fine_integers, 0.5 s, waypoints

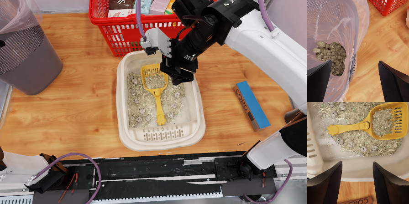R 262 -74 210, 1 50 -87, 100 -8 -4, 47. L 331 401 334, 73 -47 -49, -58 -81 -8, 77. Camera -34 5 717, 38 -2 -92, -5 -100 0
26201,-7356,21049,-20078,-18366,-4977,4654,33063,40051,33425,23847,-8273,14333,7699

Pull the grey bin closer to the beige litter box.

24678,-7494,13661,-21927,-19421,-3038,4564,34420,40272,30593,23578,-8295,14957,7696
